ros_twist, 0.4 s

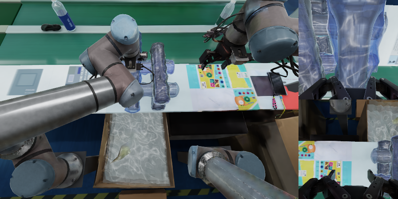R 412 -315 257, 0 0 -100, 0 100 0, 87. L 506 46 193, 38 1 -92, 0 100 1, 63. Camera 76 -8 743, 36 -4 -93, -3 -100 3

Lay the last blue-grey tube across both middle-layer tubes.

right_twist: {linear: {x: 0.000, y: 0.000, z: 0.000}, angular: {x: 0.00, y: 0.01, z: 0.00}}
right_gripper: {position: 0.088}
left_twist: {linear: {x: -0.034, y: 0.010, z: -0.007}, angular: {x: -0.01, y: -0.01, z: 0.00}}
left_gripper: {position: 0.023}
